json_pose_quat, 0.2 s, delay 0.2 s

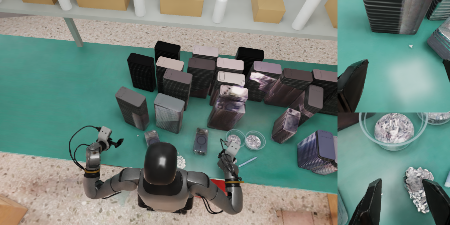R 209 -334 83, 54 -34 -77, -55 -84 -2, 46. L 228 275 166, 72 -33 -61, -36 -93 7, 82. Camera -180 -28 1171, 50 3 -87, 7 -100 1
{"right": {"position": [0.209, -0.334, 0.083], "rotation": [0.090, 0.900, -0.271, 0.330], "gripper": 0.046}, "left": {"position": [0.228, 0.275, 0.166], "rotation": [0.112, 0.884, -0.152, 0.427], "gripper": 0.082}}

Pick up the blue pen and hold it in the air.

{"right": {"position": [0.178, -0.419, 0.055], "rotation": [0.145, 0.833, -0.461, 0.270], "gripper": 0.038}}
